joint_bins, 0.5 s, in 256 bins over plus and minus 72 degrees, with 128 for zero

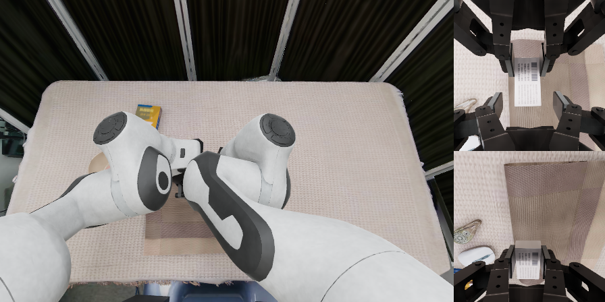R joints 25 1 1 -141 33 145 41, 436 4 159, -2 34 -94, -100 -4 0, 28. L joints -18 -3 -1 -145 -38 145 54, 434 51 156, 1 -37 -93, -100 -4 1, 58. Camera 243 -24 842, 38 0 -93, 5 -100 2

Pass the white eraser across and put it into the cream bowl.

128 128 128 128 128 128 128 1 128 128 128 128 128 128 128 11
